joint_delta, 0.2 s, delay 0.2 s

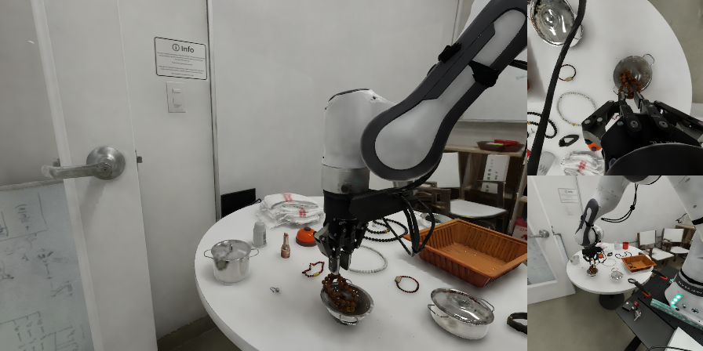R joints 20 43 -5 -104 5 146 33, 615 162 90, -2 -2 -100, 36 93 -2, 22. Camera 430 639 403, 61 -75 -25, -78 -63 1

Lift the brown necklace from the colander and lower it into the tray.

R491519507503507529490501
